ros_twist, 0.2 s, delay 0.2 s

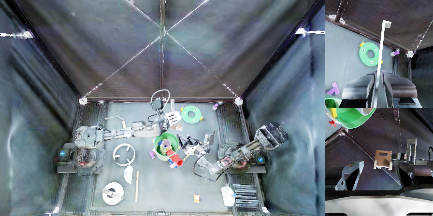R 53 -105 329, 82 54 -21, -23 64 73, 62. L 160 -62 339, 63 -40 -66, 10 -81 58, 3. Camera -248 10 1228, 45 -1 -89, 0 -100 1

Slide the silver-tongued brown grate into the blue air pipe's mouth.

right_twist: {linear: {x: 0.012, y: 0.007, z: 0.005}, angular: {x: 0.03, y: 0.03, z: -0.02}}
right_gripper: {position: 0.062}
left_twist: {linear: {x: -0.001, y: -0.001, z: -0.003}, angular: {x: 0.01, y: 0.01, z: 0.00}}
left_gripper: {position: 0.000}
